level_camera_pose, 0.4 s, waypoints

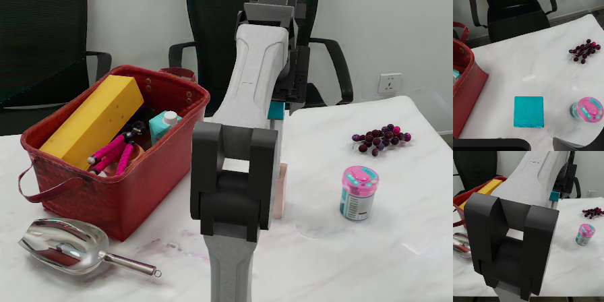R 76 551 852, 10 76 65, 99 0 -16, 66. Camera 821, 0 60 80, 100 0 0
R519638463510576565599500484066

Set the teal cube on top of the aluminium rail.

R518624455511571569599500485066
